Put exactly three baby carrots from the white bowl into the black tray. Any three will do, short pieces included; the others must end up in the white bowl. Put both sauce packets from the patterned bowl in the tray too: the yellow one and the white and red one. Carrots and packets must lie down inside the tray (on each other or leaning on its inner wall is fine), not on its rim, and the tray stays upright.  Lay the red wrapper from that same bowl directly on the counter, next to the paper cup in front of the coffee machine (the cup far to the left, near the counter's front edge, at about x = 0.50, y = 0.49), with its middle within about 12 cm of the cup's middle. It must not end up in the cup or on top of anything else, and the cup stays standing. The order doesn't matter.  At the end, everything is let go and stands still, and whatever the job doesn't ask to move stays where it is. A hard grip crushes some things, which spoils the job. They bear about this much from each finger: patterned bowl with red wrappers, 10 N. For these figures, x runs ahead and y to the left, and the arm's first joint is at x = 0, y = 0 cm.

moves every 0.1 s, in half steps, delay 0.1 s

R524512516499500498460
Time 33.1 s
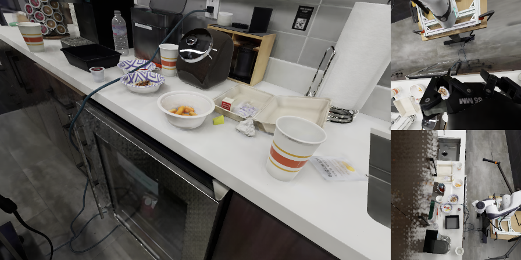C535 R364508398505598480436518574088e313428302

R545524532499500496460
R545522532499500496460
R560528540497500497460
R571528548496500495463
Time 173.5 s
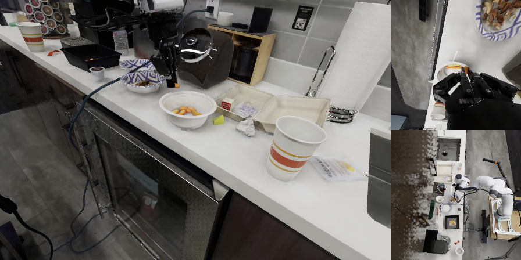C535 R487554383521597490533502594014e376440345

R415490551502482506490
R430490538502484506490
R427490541502484506490
R425490541502484506490
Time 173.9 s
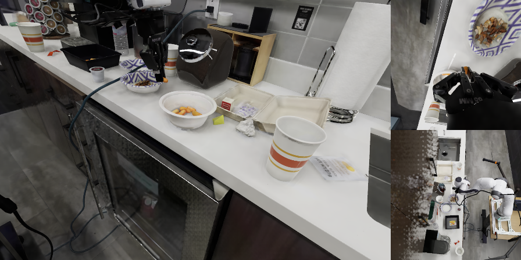C535 R478554391519598492527502596014e372437345

R416490548500480506490
R430490538500484506490
R428490538500482506490
R426488539500482506490
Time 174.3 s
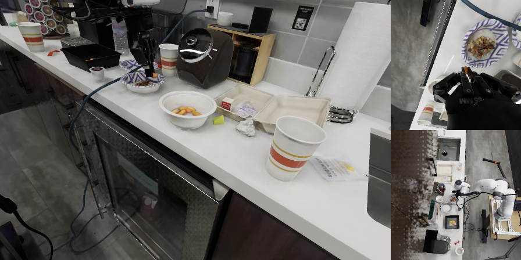C535 R469554399518598494520502598014e368435345

R418490546500480508490
R431488533500484506490
R427488536498482509490
R424488537498482509490
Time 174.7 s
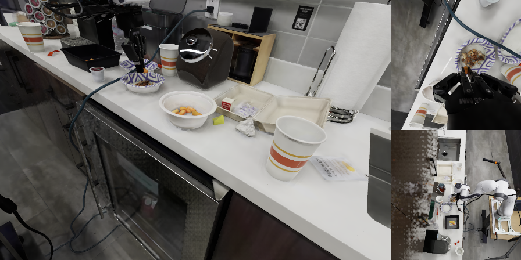C535 R460554406517598496513502599014e365434345

R415488544498480509490
R428488532498482509490
R424488533497482509490
R422488534497482511490
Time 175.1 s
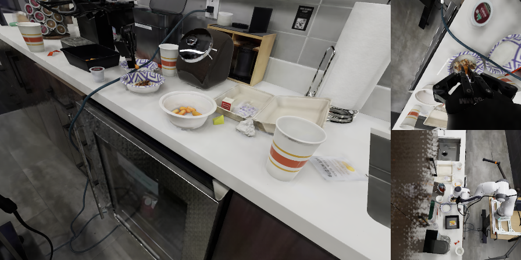C535 R451554414516599497505502600014e363433346

R415488542497480511490
R428488532497484511490
R424488533499484511490
R421488536499482511490
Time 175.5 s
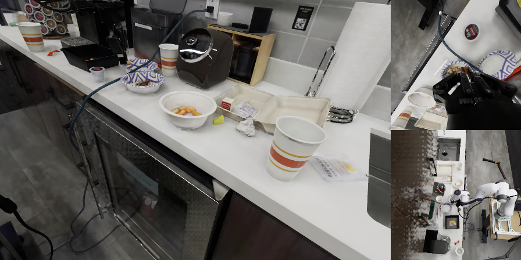C535 R442554421514599498497503600014e361433347

R413488543500480513490
R426488533498484513490
R423488536498484513490
R424488537498482513490
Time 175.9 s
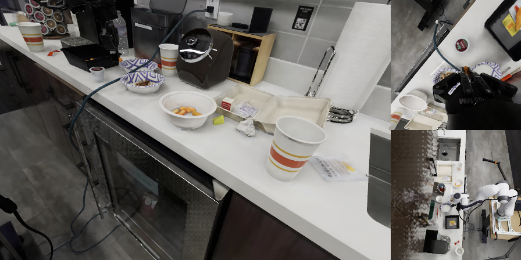C535 R433554429512599499490502599014e359433348

R416488546498480513490
R430486538500484513490
R429486540500484513490
R428486545498482513490
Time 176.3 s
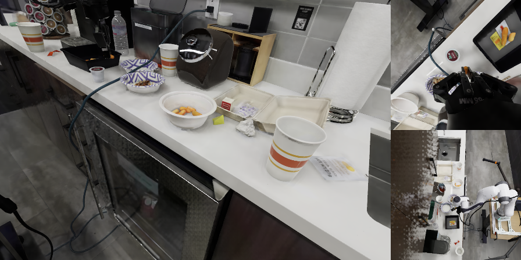C535 R423555435510600500482502598014e357433349

R421486551498480513490
R435486542497484511490
R432490545497484511490
R431492550498484513490
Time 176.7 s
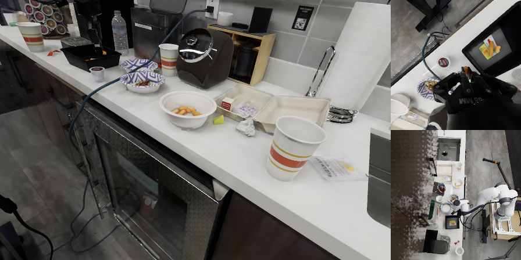C535 R413554442508600500475502597014e355433350

R424496558498482513490
R437496548498484513490
R442520544496486514490
R449536540495488512490
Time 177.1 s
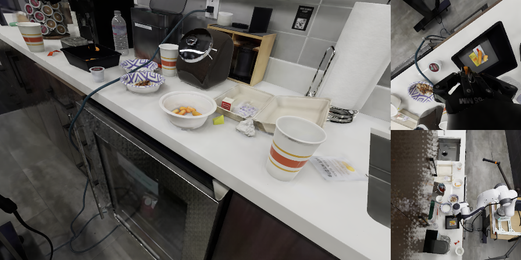C535 R404553449506600501468501595014e355433352

R453548537495488512490
R460544535497490511490
R475542528498492509490
R488536522502496508490
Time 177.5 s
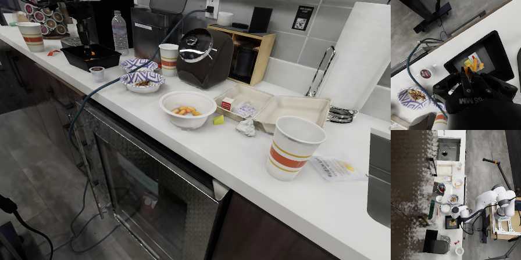C535 R398559453503600499464502593014e356436357

R495534518502496506490
R496530514502496506490
R498524513
R498520513
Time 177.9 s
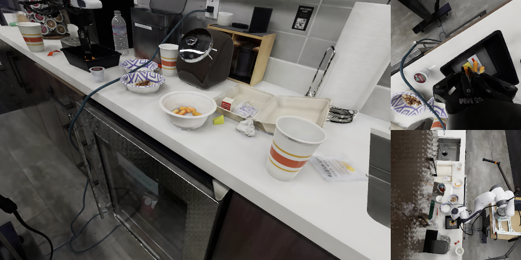C535 R397565454502600499464502593014e357438359

R500518513
R500518513
R499518511
R501514510503498503514
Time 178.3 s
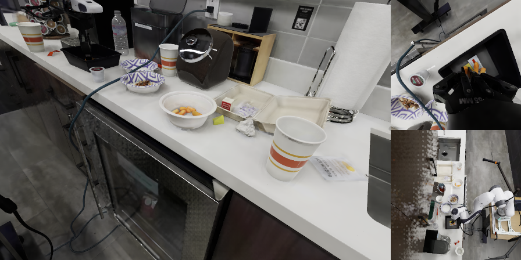C535 R396568454501600499463502593014e358439361

R501508510502498501511
R500502508501498502511
R500500506
R500498506
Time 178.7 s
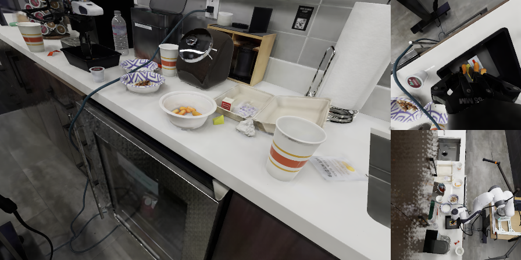C535 R396569454501600499463501593025e359440361

R500498506
R500500506
R500500506
hold
hold
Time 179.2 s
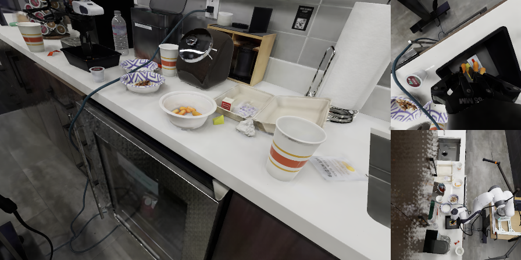C535 R397569455501600500463501593025e359440362

hold
R497500497
R497498497
R497498497
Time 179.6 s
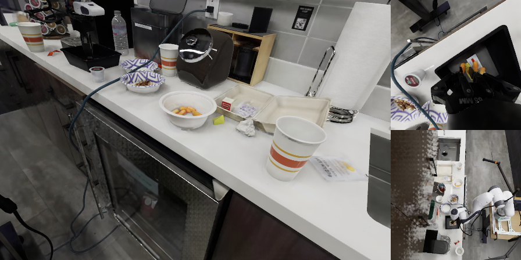C535 R397569455501600500462501593025e359440362

R497498497
R497498497
hold
hold
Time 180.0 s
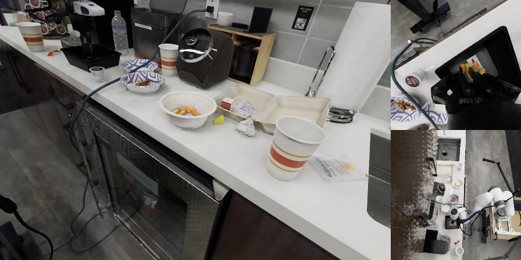C535 R397569455500600499463501593025e359440362

hold
R499468498
R499440498
R501402502502500499540
R501376504502500499540
R503366516502500499540
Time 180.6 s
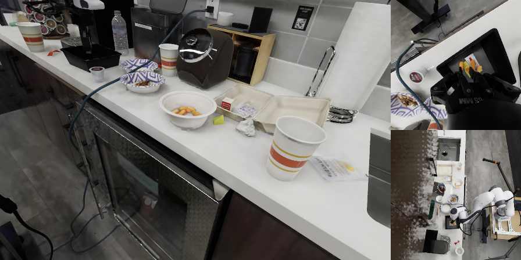C535 R397562456500600499463501593032e358438360

R506368527502500499534
R510380541500500500525
R513390550500500500517
R513430538500500500508
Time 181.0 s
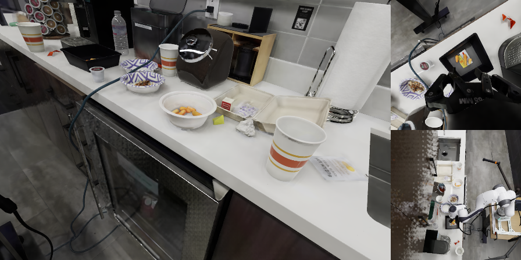C535 R397542461500600500462500593065e354435356

R510464526
R508496512
R506510507
R506512507
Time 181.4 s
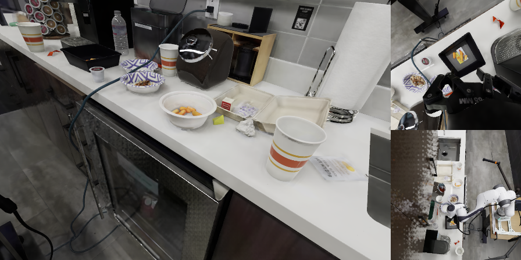C535 R398534464500600500462500593070e354435356

R506508507
R506504507
R506502505
R504500501
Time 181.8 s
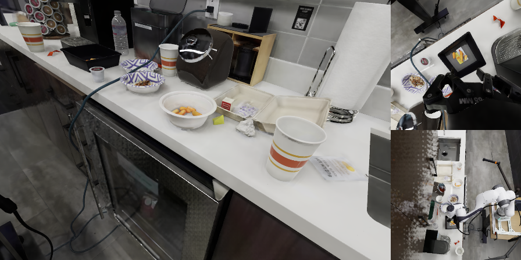C535 R398536465499600500462500593070e355436357

hold
hold
hold
hold
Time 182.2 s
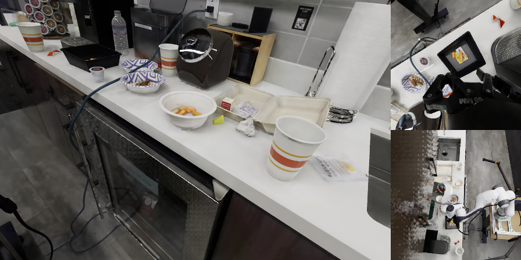C535 R398536465499600500462500593070e355436357

hold
hold
hold
hold
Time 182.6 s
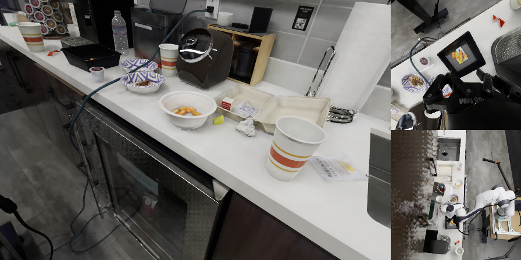C535 R398536465499600500462500593070e355436357

hold
hold
hold
hold
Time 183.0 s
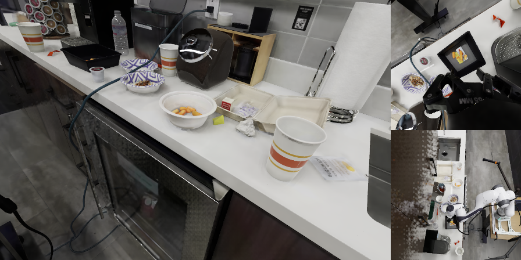C535 R398536465499600500462500593070e355436357

done
